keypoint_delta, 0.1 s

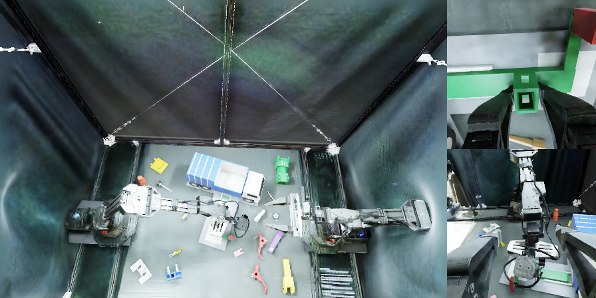R 191 945 209, -100 -1 2, 2 1 100, 63. L 16 1225 240, 0 100 0, -28 0 -96, 26. Camera 1257, 3 90 44, 100 -3 0

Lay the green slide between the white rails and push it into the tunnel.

R500500500500500500500500500 L502501508506500523491500473
